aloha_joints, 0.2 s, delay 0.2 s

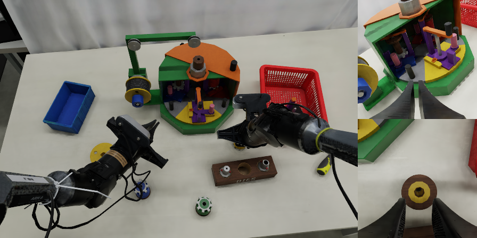R joints 30 97 -49 -19 30 46, 311 -157 81, 34 1 -94, -1 -100 -2, 25. L joints -37 97 -22 -8 -50 17, 316 80 139, 81 -48 -35, -57 -78 -24, 0. Camera -6 8 716, 51 1 -86, -1 -100 -2
[-0.652, 1.686, -0.384, -0.136, -0.870, 0.304, 0.00, 0.528, 1.695, -0.859, -0.329, 0.530, 0.811, 0.25]

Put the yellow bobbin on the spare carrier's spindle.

[-0.652, 1.686, -0.384, -0.136, -0.870, 0.304, 0.00, 0.529, 1.698, -0.867, -0.344, 0.543, 0.819, 0.62]
